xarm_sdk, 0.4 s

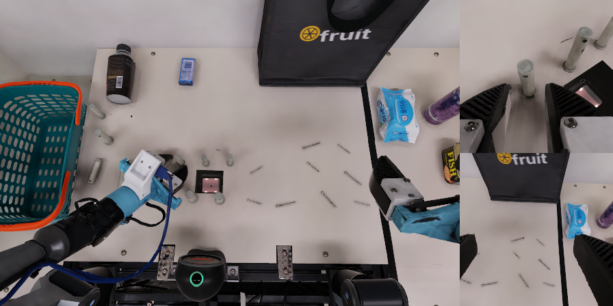R 199 -282 332, 77 2 -64, 4 -100 2, 96. L 274 120 32, 63 -45 -64, -58 -81 0, 32. Camera 107 -24 691, 29 1 -96, 1 -100 -1
right.set_servo_cartesian([199.3, -282.0, 331.7, 178.0, -50.4, 3.8])
right.set_gripper_position(850)
left.set_servo_cartesian([273.7, 119.9, 31.5, -180.0, -50.3, -35.6])
left.set_gripper_position(284)

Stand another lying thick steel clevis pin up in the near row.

right.set_servo_cartesian([199.4, -282.2, 331.9, 178.0, -50.4, 3.8])
left.set_servo_cartesian([263.3, 128.9, 64.4, -179.9, -51.7, -35.3])
left.set_gripper_position(293)
